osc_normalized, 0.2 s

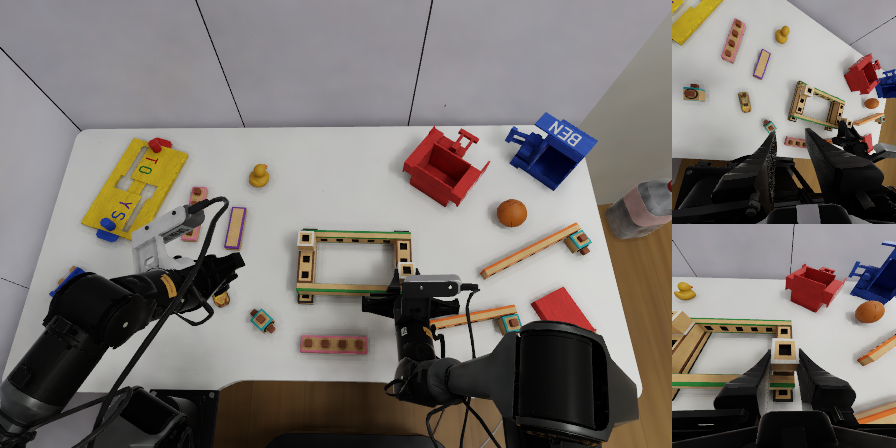R 240 -94 82, 87 -3 -50, -4 -100 0, 31. L 194 208 242, 40 -23 -89, 32 -87 37, 38. Camera 12 8 854, 40 3 -92, 0 -100 -4

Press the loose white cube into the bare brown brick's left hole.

[-0.006, 0.000, -0.010, 0.000, 0.000, 0.000, 1.00, 0.000, 0.000, 0.000, 0.000, 0.000, 0.000, 0.24]
